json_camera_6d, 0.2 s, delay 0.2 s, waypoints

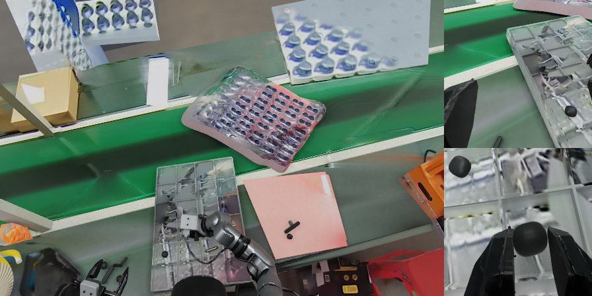R -118 297 1053, -64 37 67, 4 -86 51, 24. L -323 354 878, 26 -72 65, 97 20 -16, 80. Camera 1138, -1 -45 -90
{"right": {"position": [-0.118, 0.297, 1.053], "rotation": [-0.764, -0.351, -0.541, 0.036, -0.861, 0.507], "gripper": 0.024}, "left": {"position": [-0.323, 0.354, 0.878], "rotation": [0.020, -0.667, -0.745, 0.966, 0.205, -0.158], "gripper": 0.080}}

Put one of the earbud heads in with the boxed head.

{"right": {"position": [-0.181, 0.341, 1.031], "rotation": [-0.792, -0.064, -0.607, -0.262, -0.863, 0.432], "gripper": 0.000}, "left": {"position": [-0.323, 0.353, 0.878], "rotation": [0.020, -0.667, -0.745, 0.966, 0.205, -0.157], "gripper": 0.080}}
